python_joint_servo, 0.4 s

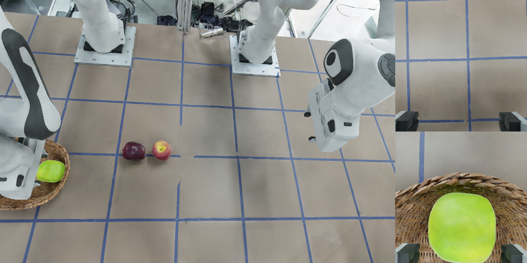R joints -17 39 10 -103 -8 140 -48, 640 -457 95, -2 2 -100, 100 1 -2, 77. L joints -12 3 16 -129 -1 132 -39, 523 407 267, -1 0 -100, 100 -3 -1, 77. Camera 809 -25 847, -40 11 -91, 0 99 12
right.servo_j([-0.299, 0.679, 0.173, -1.804, -0.141, 2.444, -0.845])
right.gripper.move(0.077)
left.servo_j([-0.215, 0.045, 0.279, -2.259, -0.012, 2.299, -0.681])
left.gripper.move(0.077)

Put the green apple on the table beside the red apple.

right.servo_j([-0.270, 0.706, 0.156, -1.815, -0.172, 2.509, -0.821])
right.gripper.move(0.078)
left.gripper.move(0.078)
